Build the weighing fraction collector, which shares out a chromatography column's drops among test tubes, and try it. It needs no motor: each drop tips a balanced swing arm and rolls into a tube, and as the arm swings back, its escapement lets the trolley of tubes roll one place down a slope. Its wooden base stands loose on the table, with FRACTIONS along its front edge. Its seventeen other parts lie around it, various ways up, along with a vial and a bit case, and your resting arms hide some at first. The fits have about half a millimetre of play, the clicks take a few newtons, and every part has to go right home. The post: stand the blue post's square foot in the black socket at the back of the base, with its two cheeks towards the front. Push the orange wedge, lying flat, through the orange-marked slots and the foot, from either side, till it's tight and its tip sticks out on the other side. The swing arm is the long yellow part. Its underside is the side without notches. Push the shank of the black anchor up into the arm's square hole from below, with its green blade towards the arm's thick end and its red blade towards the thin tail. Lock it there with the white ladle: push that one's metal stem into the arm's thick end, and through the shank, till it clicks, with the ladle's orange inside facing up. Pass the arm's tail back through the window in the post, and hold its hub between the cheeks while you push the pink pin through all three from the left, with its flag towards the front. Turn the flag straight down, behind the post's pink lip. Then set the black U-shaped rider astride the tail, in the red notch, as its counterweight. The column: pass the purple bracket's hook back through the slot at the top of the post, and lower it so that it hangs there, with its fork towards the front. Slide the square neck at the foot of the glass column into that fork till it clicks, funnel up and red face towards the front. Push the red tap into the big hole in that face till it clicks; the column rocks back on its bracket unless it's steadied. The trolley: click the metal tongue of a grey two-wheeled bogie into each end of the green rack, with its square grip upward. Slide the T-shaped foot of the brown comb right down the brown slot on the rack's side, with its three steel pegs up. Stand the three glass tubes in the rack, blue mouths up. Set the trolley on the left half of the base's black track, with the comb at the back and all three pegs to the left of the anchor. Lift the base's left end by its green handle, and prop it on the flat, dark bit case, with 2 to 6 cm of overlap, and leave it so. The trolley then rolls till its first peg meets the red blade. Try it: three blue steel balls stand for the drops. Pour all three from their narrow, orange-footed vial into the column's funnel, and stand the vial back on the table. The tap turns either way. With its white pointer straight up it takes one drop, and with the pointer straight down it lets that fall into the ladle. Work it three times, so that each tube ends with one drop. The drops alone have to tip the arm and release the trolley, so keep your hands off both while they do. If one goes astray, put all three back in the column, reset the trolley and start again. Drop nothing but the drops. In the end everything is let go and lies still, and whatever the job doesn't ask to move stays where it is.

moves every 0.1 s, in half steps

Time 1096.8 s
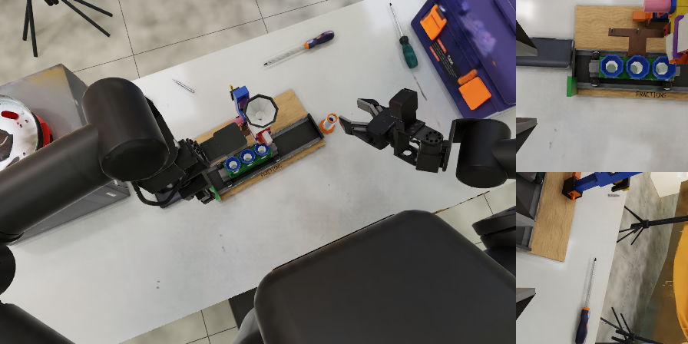C579 R559681326443553563574500567059e647593271 L470672279504600502550500414059e412596241

L501614496498508512500
L503622486494504504500
L506610483e514534507
L504582489e510510508
L496556492
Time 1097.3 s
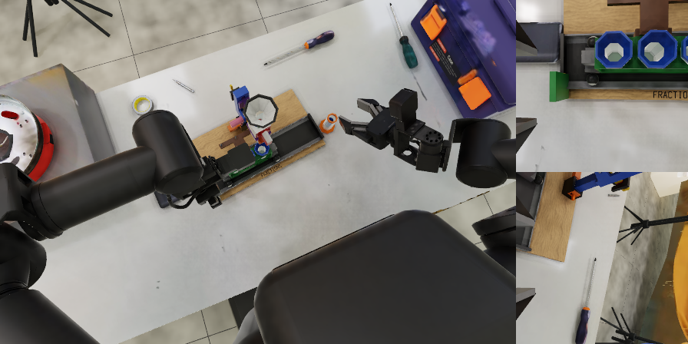C579 R559681326443553563574500567059e647593271 L470696278500600500548500412059e416604244

L498526499
L501508496
L503502499
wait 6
L503516499
L503530499
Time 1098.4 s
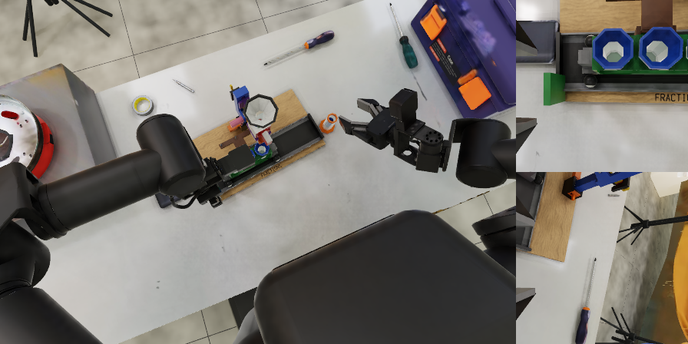C579 R559681326443553563574500567059e647593271 L470701278500600501548500412059e417606244

L502546494
L501554496
L500554494e512514509
L500544494e510510508
L496534499
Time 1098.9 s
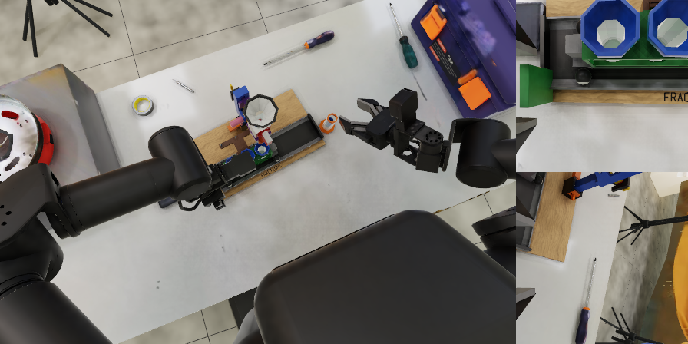C579 R559681326443553563574500567059e647593271 L471713278500600500548500412059e419610245

L498524499
L499520497
L500518500
L501516498
L501514498
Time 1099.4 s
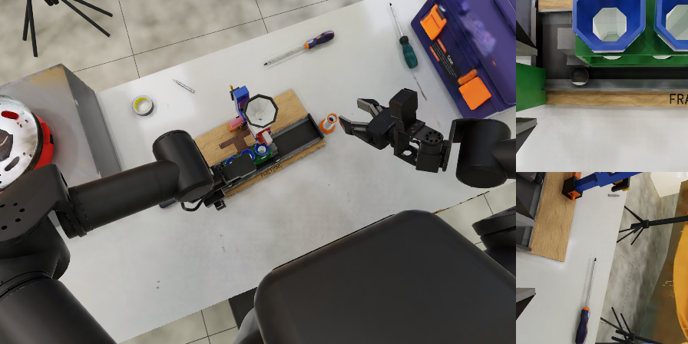C579 R559681326443553563574500567059e647593271 L471718278500600500548500412059e421612246

L500514500
L500510500
L501508498
L500510500
L500508500
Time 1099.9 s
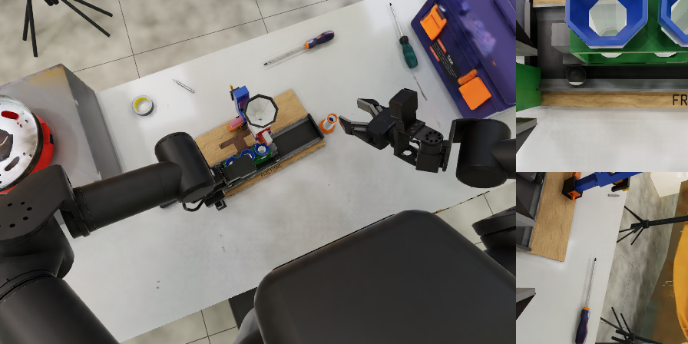C579 R559681326443553563574500567059e647593271 L471721278500600500548500412059e421613246

L499504497502500501460
L500500500502500501460
L500500500500500500460
L500500500500500500460
L500498500500500500460
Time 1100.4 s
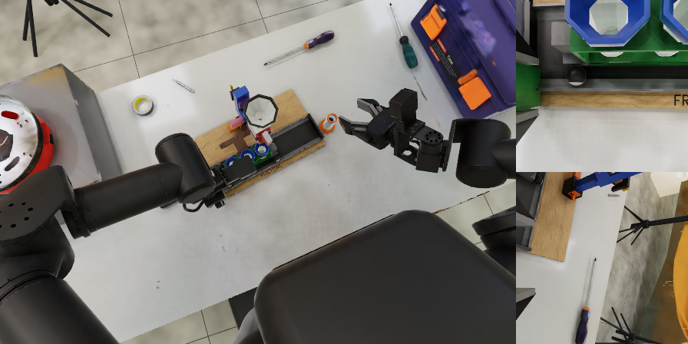C579 R559681326443553563574500567059e647593271 L471721278500600501548501412042e422614246

L500498500500500500460
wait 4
L501498498
L501494498
L502488501499500504490
L500482504498500506490
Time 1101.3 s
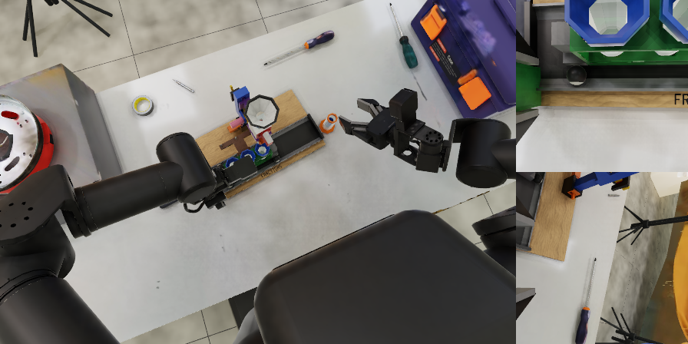C579 R559681326443553563574500567059e647593271 L471720277499600500548500412042e422614246

L500478506498500506490
L501476509498500506490
L501476509500500506490
L501478509500500506490
L497484508
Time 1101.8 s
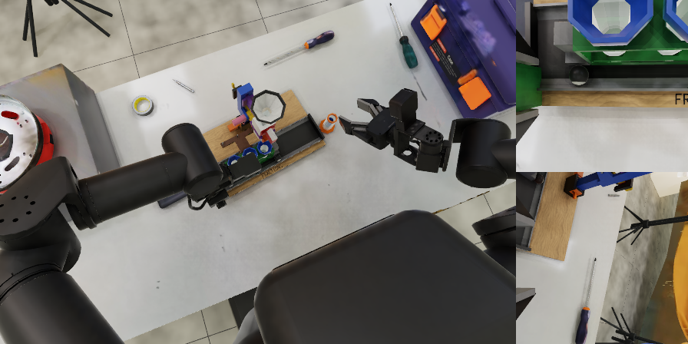C579 R559681326443553563574500567059e647593271 L471715277494600497548500412042e424613249

L495488507e503476516
L490490505e498472512
L482492504
L477496498
L475496497
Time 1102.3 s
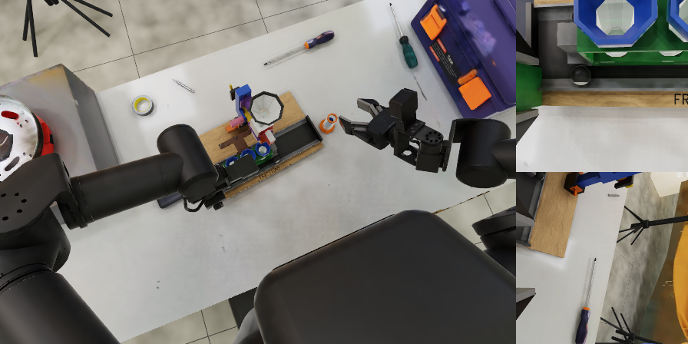C579 R559681326443553563574500567059e647593271 L470714276494600497548500412042e422609249

L474496497
L477496498
L481496499e494484500
L483496500e495484502
L480496501
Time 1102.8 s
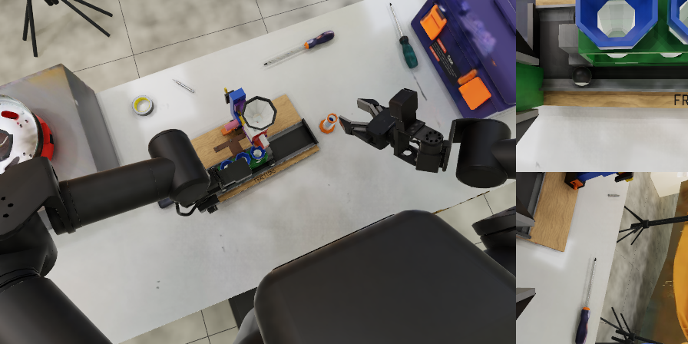C579 R559681326443553563574500567059e647593271 L466714273494600497548500412042e420607247

L480496501
L486496503
L488498504
L486498503
L488496504
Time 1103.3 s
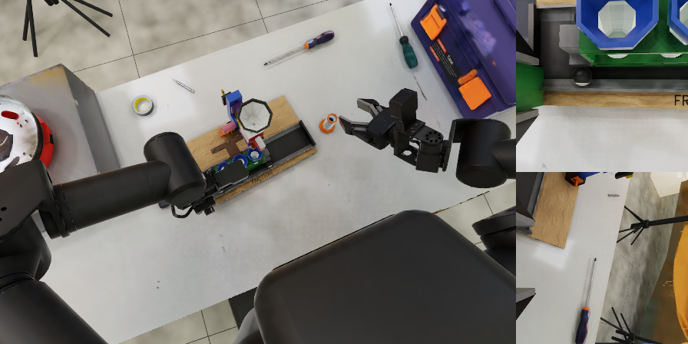C579 R559681326443553563574500567059e647593271 L464715272494600497548500412042e418606246

L492496505
L493496508
L493496508
L493496506
L493496506
L493496508
L493496508
L493498506
L493500506
L493506506
L492510505503500499490
L492512505
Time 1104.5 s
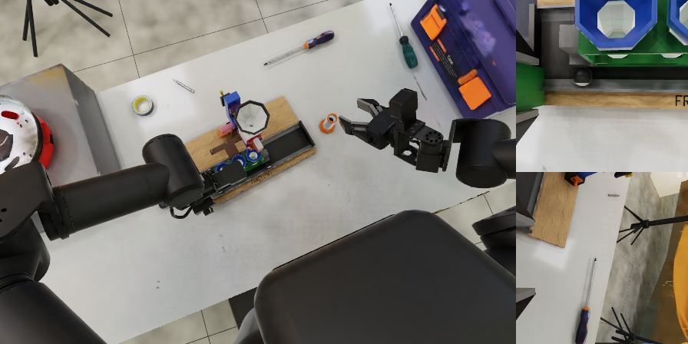C579 R559681326443553563574500567059e647593271 L463716272495600497548500412042e418606245

L493510506503500499490
L496510505503500497490
L493512506
L500500500500500500490
L500500500
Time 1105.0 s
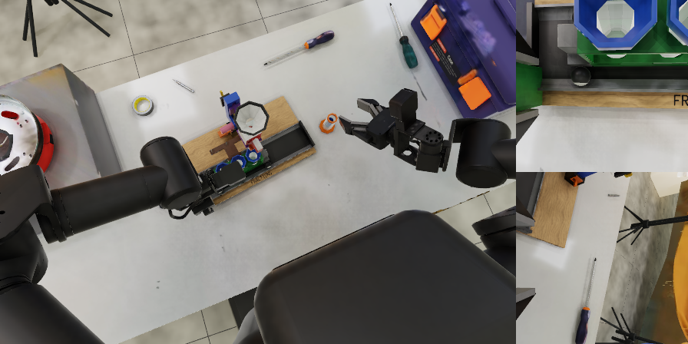C579 R559681326443553563574500567059e647593271 L463717272497600498547500412042e417606245

hold
hold
hold
L500502500501500498517
L500502500501500498517
L498500499500500500515
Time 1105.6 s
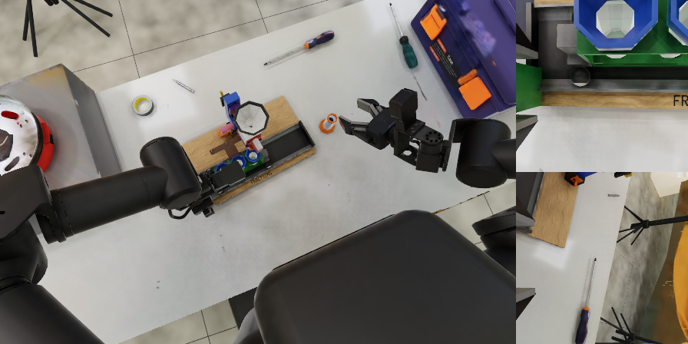C579 R559681326443553563574500567059e647594270 L463717272497600498547500412055e417606245

hold
hold
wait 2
R502522494504506501500 L499488502
R504542489509514505500 L501474503
R508576473511522510484 L500458504
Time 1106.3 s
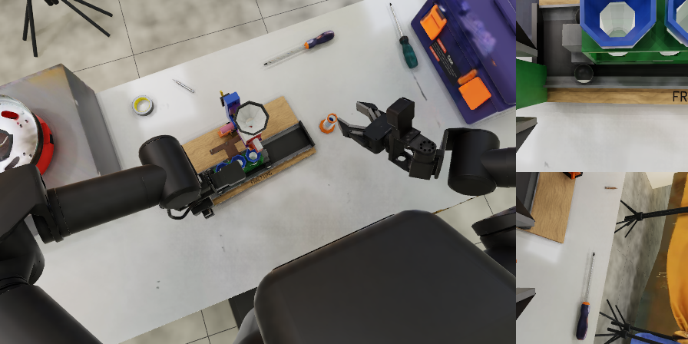C579 R559686326446547570578498562057e646602267 L463714271497600497547499412057e415604243

R510594467515526512484 L502446507
R512606462513528511490 L491432514516486491500
R513602464516530510500 L480420520530474481500
R512592468514526509500 L467432515537464475500
R509584469512522509500 L468448518540462472500
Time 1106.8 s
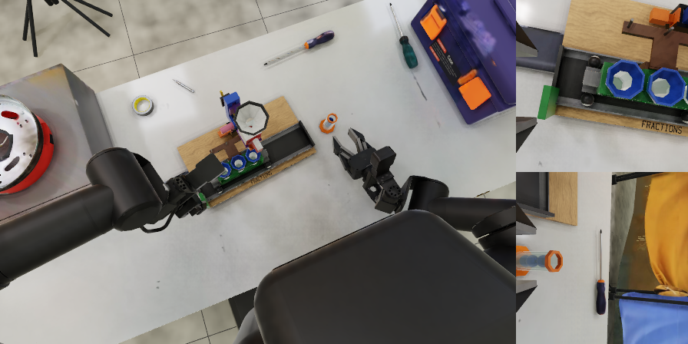C579 R562709318461530587591499541045e636632252 L459697275509598519564509424057e404597224

R509560480509518505500 L464460512540460472500
R507542488505512504500 L463466508540460472500e480502346
R505518498504506501500 L462470505538460471500
R500506500 L464474504536460471500
L462476505538460471500
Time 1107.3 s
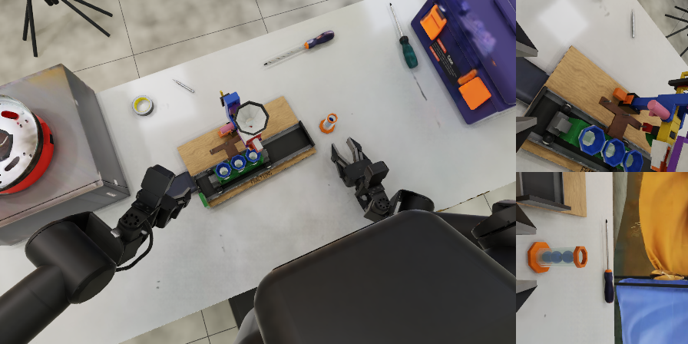C579 R563716316466526591594500535045e628642246 L450687280519578560589512457057e400596190

L461480503538462471500
L460488498532464476500
L465492498527466478500
L475496497521476482500
L482500496513484488500
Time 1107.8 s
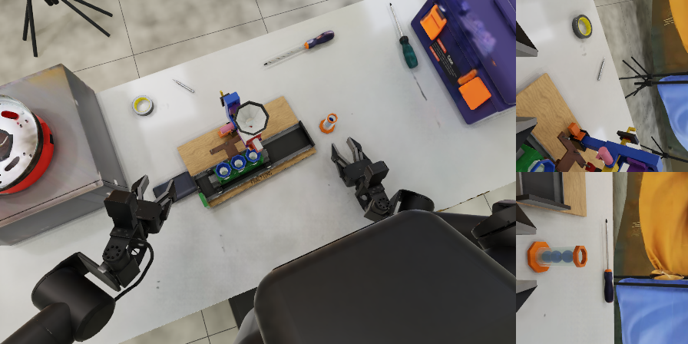C579 R563716316467526591594500535045e628642246 L442682282512554583599500485057e402596181

L492502497506492496500
L499504497
hold
hold
hold
R495504513500498500500
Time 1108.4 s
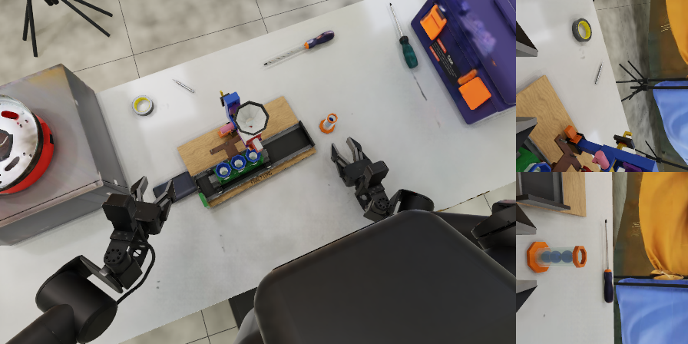C579 R562716316466526591594500535045e627642246 L441682282511553584599500487057e402597181

R492508529500496500500
R490512543500494500500
R488514551501494498500
R486512550
R487510542
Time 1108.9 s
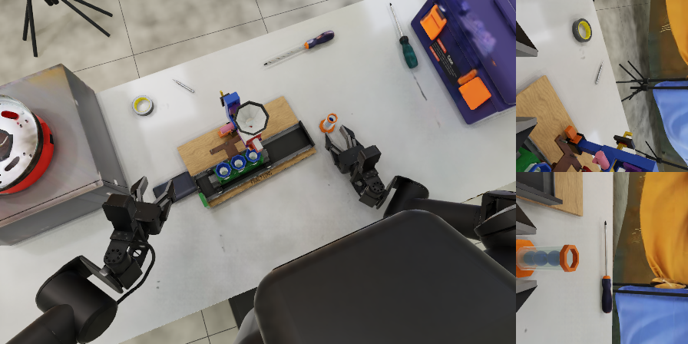C579 R559719327462526589592499539045e623644250 L441682282511553584599500487057e402597181

R490508533
R494506521
R496506518
R496508518
R498506516
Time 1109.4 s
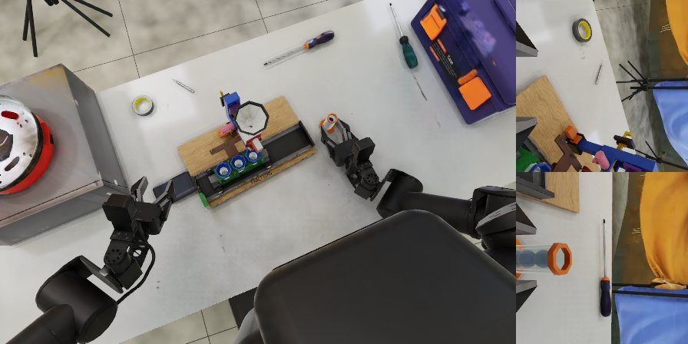C579 R556720332462526589592499539045e620646252 L441682282511553584599500487057e402597181

R499504515
R497506514
R497506514
R498504512
R502504507500500500460
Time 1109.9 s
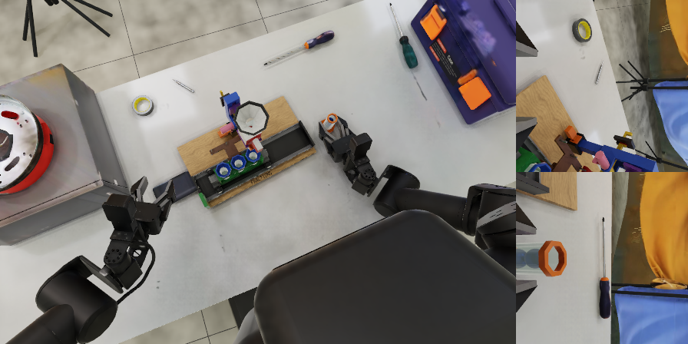C579 R555721335463526589592499539045e618647253 L441682282511553584599500487057e402597181

R503502503500500500460
R504502501500500500469
R502502501500500500473
R502502501500502500473
R504502500498502499473
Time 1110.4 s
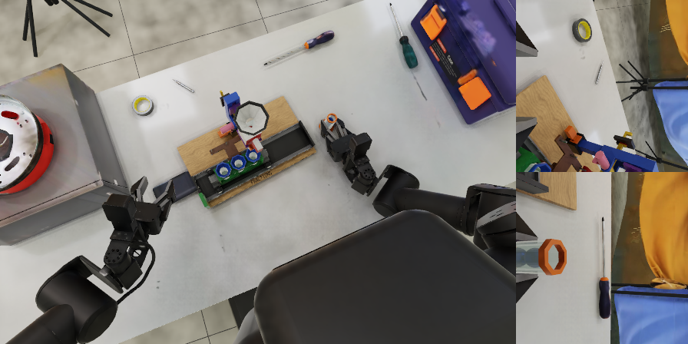C579 R555721335463525589592499539028e617648253 L441682282511553584599500487057e402597181

R503502499
hold
R504500500
R504502500
R504502500
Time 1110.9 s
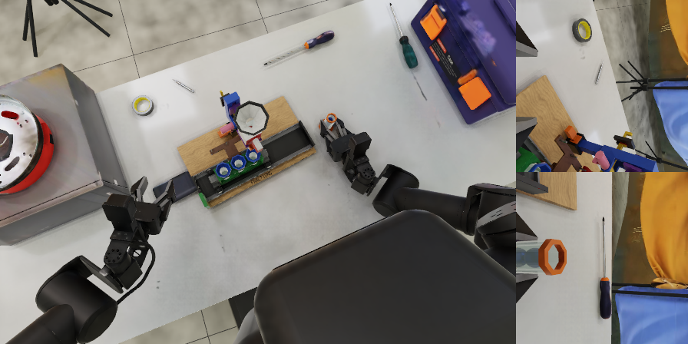C579 R555721336463526589592500539028e619647254 L441682282511553584599500487057e402597181

R504502500
R504502500
R504502500
R504502500
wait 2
R503488499
R500474500
R493428485507498498490
R490392469512498496490
R476380455521496489490
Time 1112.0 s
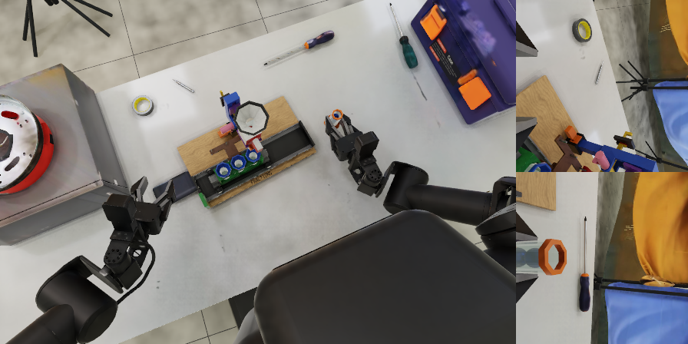C579 R555705332465521591592492538028e628639255 L441682282511553584599500487057e402597181

R462382448530496483490
R448386445536494477490
R445390446542492473490
R451384461541484468490e530464507
R458380476537476463490e540442519
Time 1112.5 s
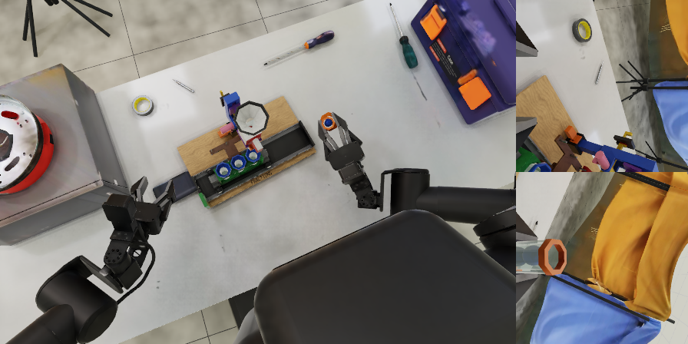C579 R544677321458499591581454537028e636629258 L441682282511553584599500487057e402597181

R473376505530468458490
R479380518522462457490
R456386526520462458490
R426398526516464461490
R398422518513474475490
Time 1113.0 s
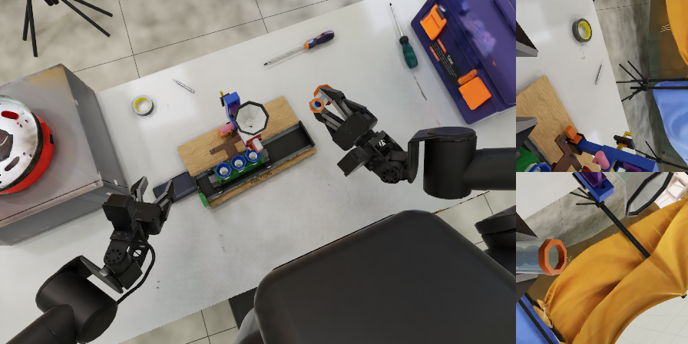C579 R534655324433508574544424548028e645607269 L441682282511553584599500487057e402597181

R379446511511484487490
R377466499505492498490
R387478495504496501490
R415488492
R440492495e449554500
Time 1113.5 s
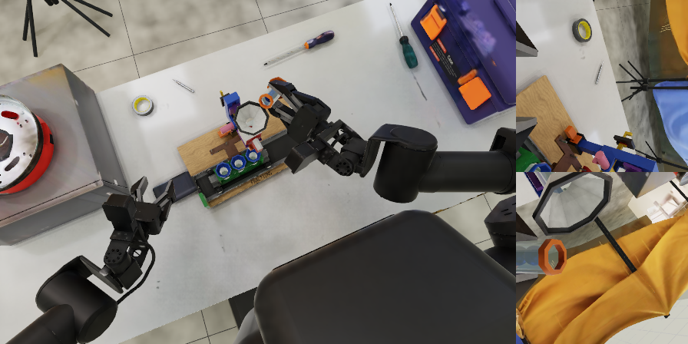C579 R507649325429510569534418547028e629630272 L441682282511553584599500487057e402597181

R470494500e474530497
R488494498
R498496499
R498494499
R498494499
R498494499
R498494499
R498494499
R498494499
R498496499
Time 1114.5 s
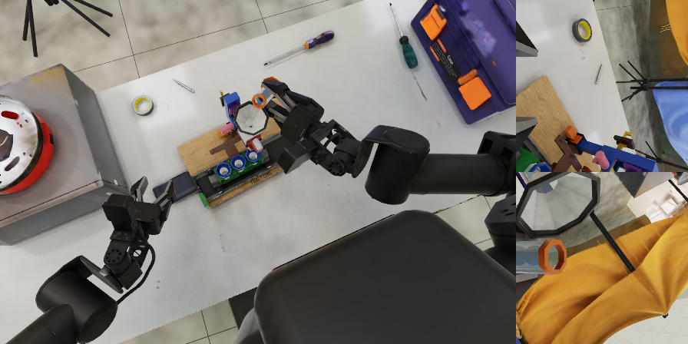C579 R504649325428509569534419547028e627633271 L441682282511553584599500487057e402597181

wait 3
R502494501510498495490
R504490501521496491490
R504496501525498484490
R502496501529502479490
R499494497531502479490
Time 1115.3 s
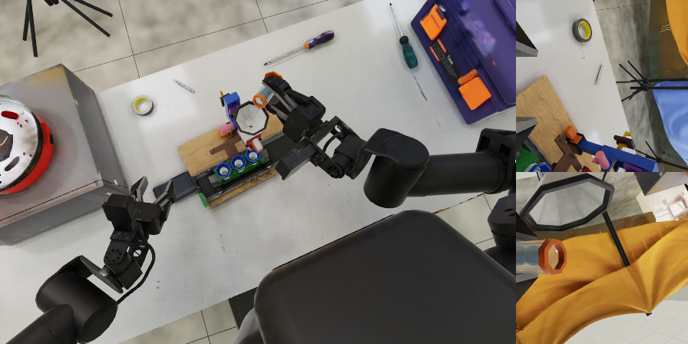C579 R505646325429502570524407527028e626632274 L441682282511553584599500487057e402597181

R498492495530500481490
R499496497528502483490
R499498497528502483490
R495498496523500485490
R497500497520500486490
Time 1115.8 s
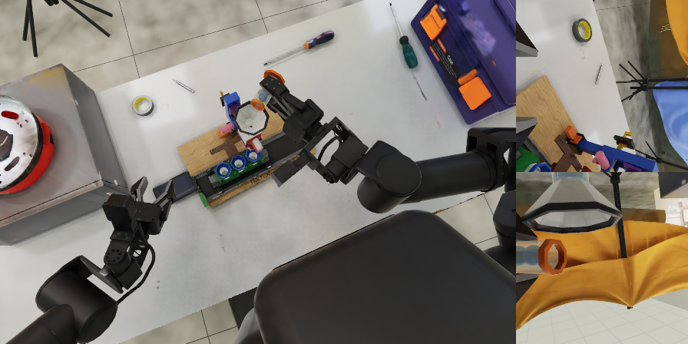C579 R505644324430496571510401504028e624632277 L441682282511553584599500487057e402597181

R499498497517502489490
R499502497512502492490
R498502499509500493490
R500502500508500495490
R502500501508502495490
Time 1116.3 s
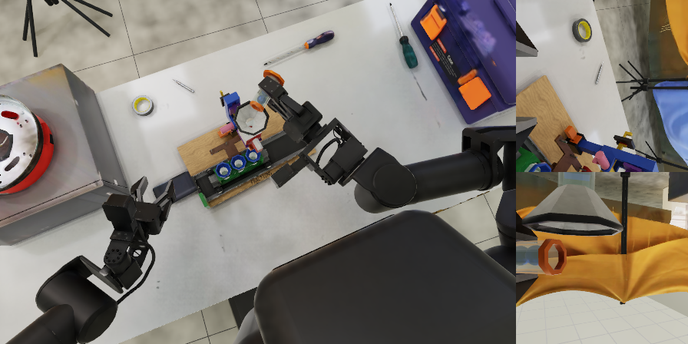C579 R504643324430492571503400491028e622632278 L441682282511553584599500487057e402597181

R500502500508502495490
R498500499508500495490
R500502500507500494490
R500498500509502493490
R500498500512502492490
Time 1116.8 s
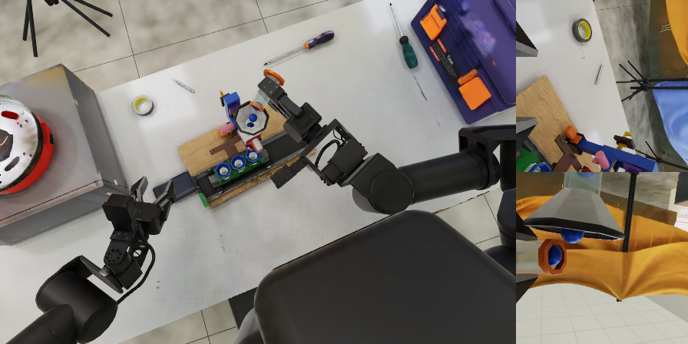C579 R504642323430490571498401483028e621633279 L441682282511553584599500487057e402597181

R498500499511500493490
R500500500511500493490
R500500500512502492490
R500500500512502492490
R500502500507500494490
